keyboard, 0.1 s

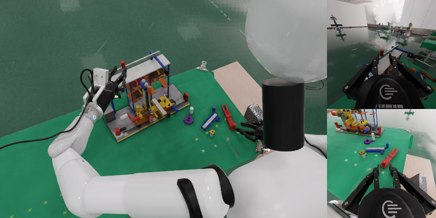R 359 1149 698, -65 53 55, 65 0 76, 35. L -176 840 777, 29 17 94, 96 -4 -29, 37. Camera 1196, 0 82 57, 100 0 0

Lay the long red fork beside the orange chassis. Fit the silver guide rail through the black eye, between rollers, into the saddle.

L> a1 w3 j1 x1
